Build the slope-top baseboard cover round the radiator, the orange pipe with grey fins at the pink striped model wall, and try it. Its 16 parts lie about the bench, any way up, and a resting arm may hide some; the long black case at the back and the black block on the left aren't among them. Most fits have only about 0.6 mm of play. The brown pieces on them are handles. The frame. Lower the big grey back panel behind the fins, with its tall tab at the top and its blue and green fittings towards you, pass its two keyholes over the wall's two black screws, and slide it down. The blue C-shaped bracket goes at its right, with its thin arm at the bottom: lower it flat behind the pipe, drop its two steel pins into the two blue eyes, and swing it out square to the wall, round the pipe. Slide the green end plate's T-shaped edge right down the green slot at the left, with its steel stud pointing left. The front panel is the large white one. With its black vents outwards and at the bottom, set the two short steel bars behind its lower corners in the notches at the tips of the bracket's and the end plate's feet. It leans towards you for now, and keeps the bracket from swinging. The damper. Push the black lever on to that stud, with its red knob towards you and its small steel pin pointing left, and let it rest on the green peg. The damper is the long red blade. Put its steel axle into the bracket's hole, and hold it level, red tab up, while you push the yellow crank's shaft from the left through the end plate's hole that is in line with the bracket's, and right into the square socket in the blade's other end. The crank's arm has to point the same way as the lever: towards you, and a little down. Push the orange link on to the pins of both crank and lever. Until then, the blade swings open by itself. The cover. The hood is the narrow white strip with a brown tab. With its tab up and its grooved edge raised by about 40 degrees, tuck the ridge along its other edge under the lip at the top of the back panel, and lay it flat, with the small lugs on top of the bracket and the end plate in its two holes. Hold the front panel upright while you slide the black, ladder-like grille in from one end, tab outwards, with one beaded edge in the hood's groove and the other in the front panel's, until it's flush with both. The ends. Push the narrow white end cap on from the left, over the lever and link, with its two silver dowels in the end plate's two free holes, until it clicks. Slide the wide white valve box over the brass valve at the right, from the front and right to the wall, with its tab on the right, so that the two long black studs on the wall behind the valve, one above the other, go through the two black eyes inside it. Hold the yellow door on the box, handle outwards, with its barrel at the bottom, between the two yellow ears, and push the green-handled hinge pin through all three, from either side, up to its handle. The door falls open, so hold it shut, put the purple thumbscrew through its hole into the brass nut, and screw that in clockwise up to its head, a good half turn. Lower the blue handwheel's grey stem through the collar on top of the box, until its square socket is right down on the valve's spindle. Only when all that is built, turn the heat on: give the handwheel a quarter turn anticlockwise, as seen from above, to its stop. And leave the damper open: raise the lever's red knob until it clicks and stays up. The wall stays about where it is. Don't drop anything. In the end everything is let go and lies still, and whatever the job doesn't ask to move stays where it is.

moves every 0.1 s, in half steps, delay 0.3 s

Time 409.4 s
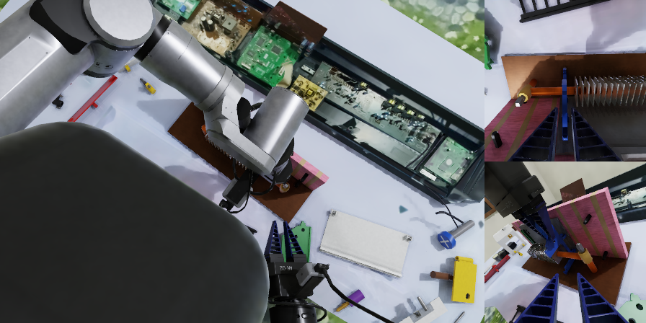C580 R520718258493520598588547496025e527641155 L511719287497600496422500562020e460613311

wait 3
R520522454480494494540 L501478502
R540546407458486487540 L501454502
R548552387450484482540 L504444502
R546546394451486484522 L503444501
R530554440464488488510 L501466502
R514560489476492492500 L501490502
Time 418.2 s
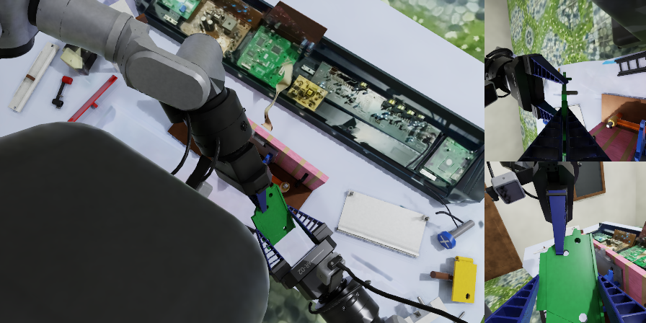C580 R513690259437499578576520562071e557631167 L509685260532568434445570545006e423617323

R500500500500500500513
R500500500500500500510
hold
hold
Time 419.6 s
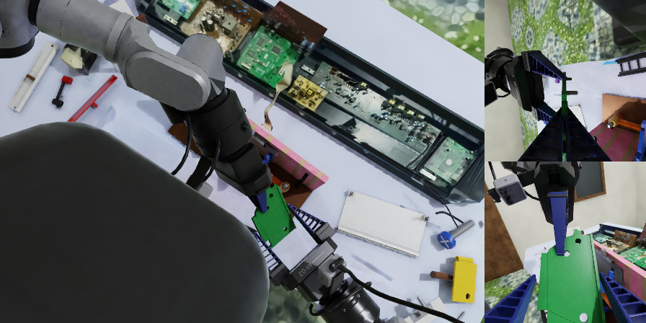C580 R514690257437498577575521562082e557631167 L509685260532567434445571545006e424617323

R515502486
R516504485
R513502487
R513502487
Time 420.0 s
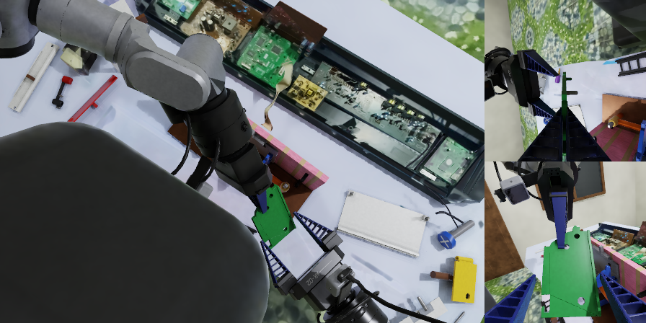C580 R516690254437498577575521562082e557630166 L509685260532567434445571545006e424617323

R514502489
R512502490
R511502491
R507502493
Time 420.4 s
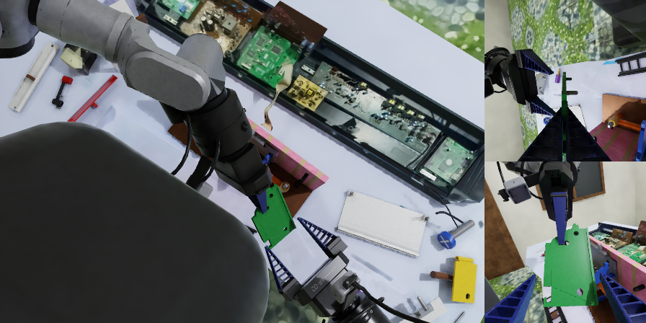C580 R518690252437498577575521562082e557629165 L509685260532567434445571545006e424617323

R505502497
R503500498
R503500498
hold
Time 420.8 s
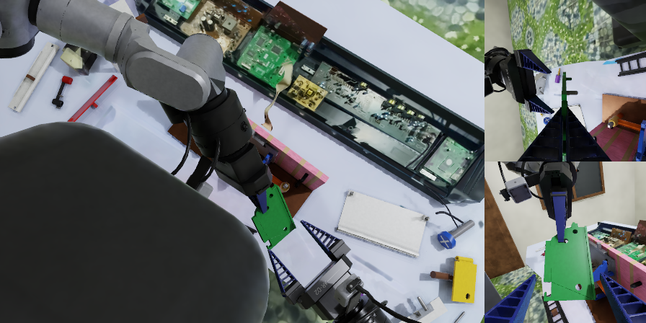C580 R519690251437498577576521562082e558629165 L509685260532567434445571545006e424617323

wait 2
R502460499
R500422500
R497404502
R494402502
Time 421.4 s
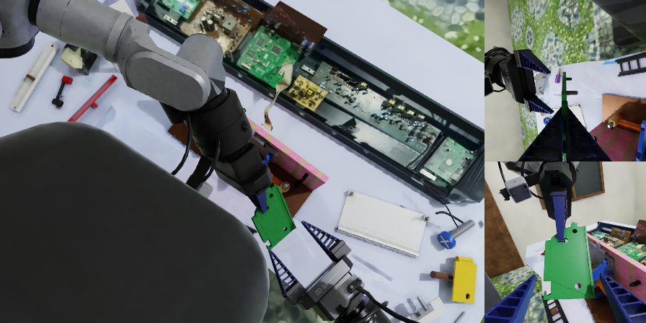C580 R520687250437499578576520562082e559625164 L509685260532567434445571545006e424617323

R494404499
R494404499
R494444499
R494484499
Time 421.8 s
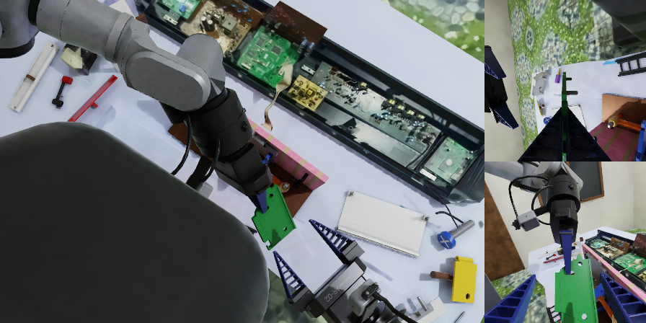C580 R520668250437499578576520562082e564611159 L509685260532567434445571545006e424617323

hold
hold
hold
R482530535503496486500 L452502507517498511495
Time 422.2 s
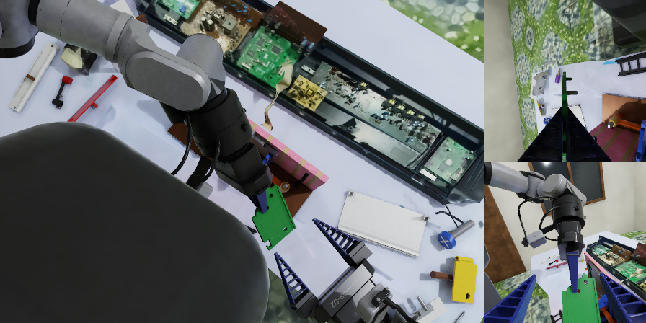C580 R520661250437498578576520562082e566605159 L509685260532567434445571545006e422614324

R466558572505492471500 L403502516536494522495
R462560589509492466500 L386498526541496523495
R462560589509492466500 L389496539539498523496
R461562587509494466500 L397498558537496524496
R463564586509494466500 L405498567536496522496
R462564584507492467500 L414498577537496521495
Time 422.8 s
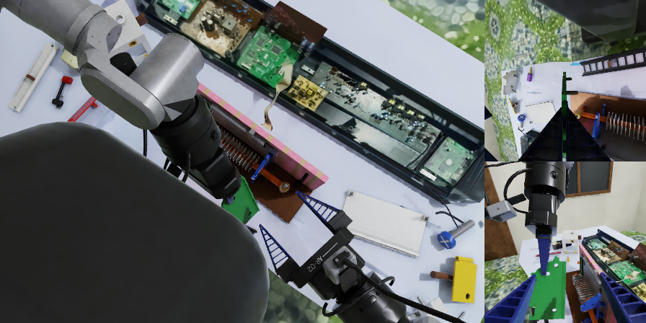C580 R512674266434511574574499567082e566616166 L488686267522588457432545557006e418603327

R463564586506492465500 L419498584537494524495e476476499
R461566587508492464500 L432498594536494522495e483482499
R461566587508492464500 L446498600534494519495
R463568586506492465500 L479500607519498511495
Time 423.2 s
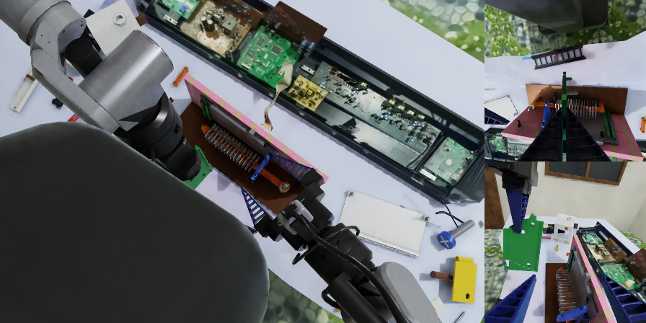C580 R505688284435524572568477569082e565628181 L469686284506598483423515562006e412594328

R465566585506492465500 L510502608505500504495
R479540549505494478500 L546522589
R494512513503498493500 L569542562
R503504498 L544530527
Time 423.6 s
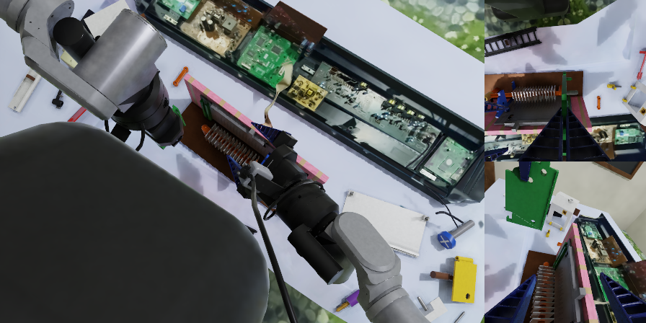C580 R497702302439537570556457571082e563635198 L464686305497600497422499563006e411591328

L509510511
hold
hold
hold
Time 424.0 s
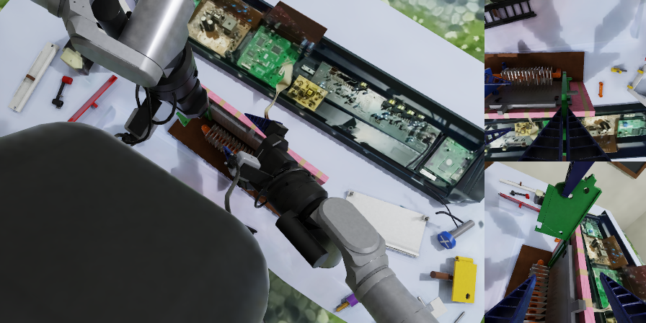C580 R496704304440538570554455571082e562637203 L473691313498600498421499562006e415593328

L499504503
L501508504
L503510505
L503508505
L502506503
hold
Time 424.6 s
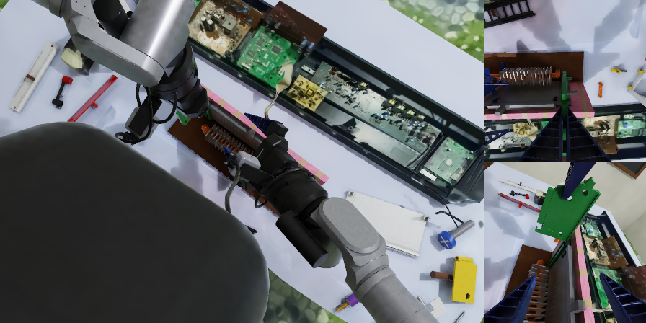C580 R496703304440538570554455571082e562637203 L473692313497600498421499562006e415594328

hold
hold
hold
L501500502499500498495
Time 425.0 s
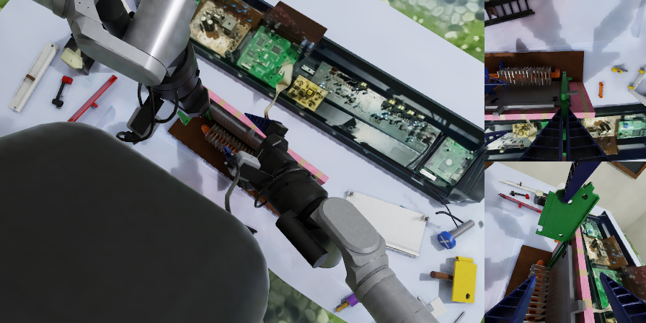C580 R496703304440538570554455571082e562637203 L473693314498600498421499562006e416594328

L504500502
hold
hold
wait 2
L500500500
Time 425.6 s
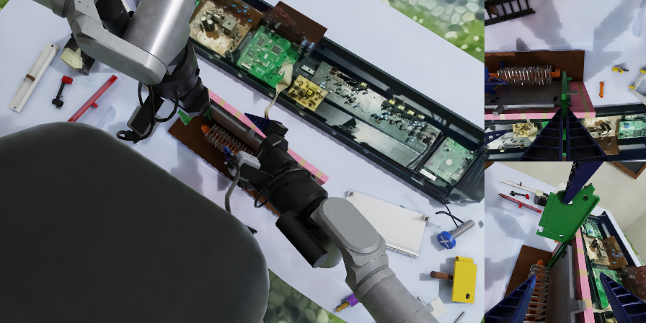C580 R496703304440538570554455571082e562637203 L473693314498600497421500562006e415595328

L500504500
L500506500
L500508500
L500510500
L500500500
L500500500
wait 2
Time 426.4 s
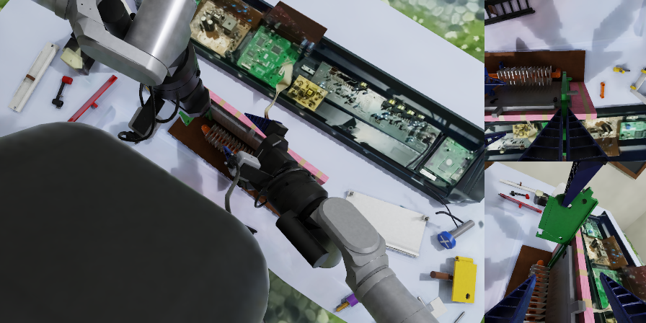C580 R496703304440538570554455571082e562637203 L473695314498600497421500562006e416595328

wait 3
L498498501499498498495
L498500501
hold
L498502501
L498506501
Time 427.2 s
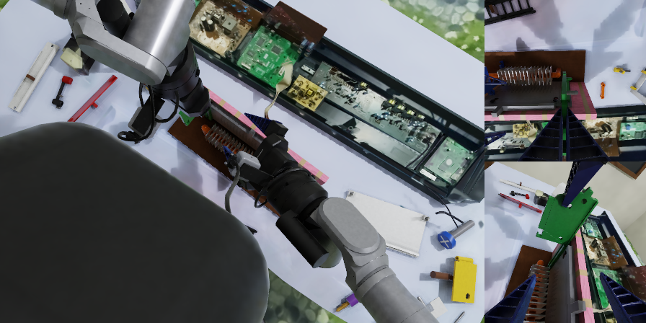C580 R496703304440538570554455571082e562637203 L473695314499600497421501561006e415595328

L500506500
hold
L502502499
L503502498
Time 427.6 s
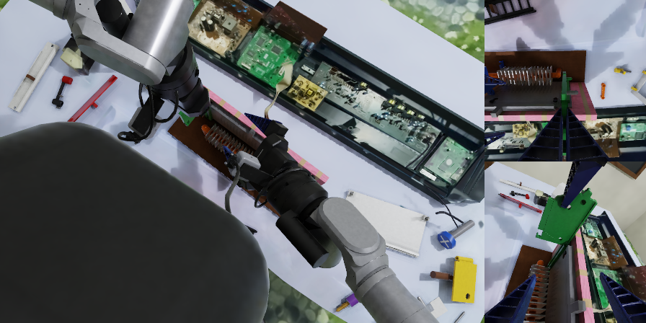C580 R496703304440538570554455571082e562637203 L473695314499600497421501561006e415596328

hold
L502500499
L500500500
L498502501
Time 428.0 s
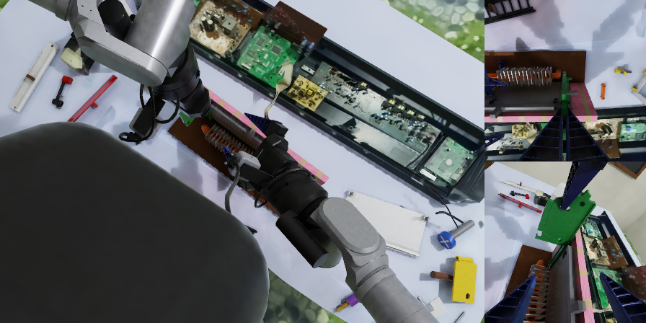C580 R496703304440538570554455571082e562637203 L473696314499600497421501561006e415596328

L497502502
L495502503
L497502502
hold
L500502500
L503502498
